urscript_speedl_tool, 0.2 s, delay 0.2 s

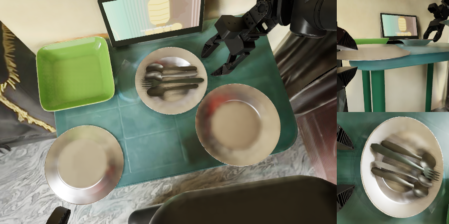R 123 762 354, -52 82 -24, -41 0 91, 57. L -276 772 -60, 32 19 93, -6 98 -18, 28. Camera 783, 0 96 26, 100 0 0

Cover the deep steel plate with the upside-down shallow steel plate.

speedl(in_tool([0.000, 0.000, 0.000, 0.00, 0.00, 0.00]), a=5) # right
rq_move(99) # right
speedl(in_tool([-0.003, -0.013, 0.065, 0.00, 0.00, 0.00]), a=5) # left
rq_move(183) # left
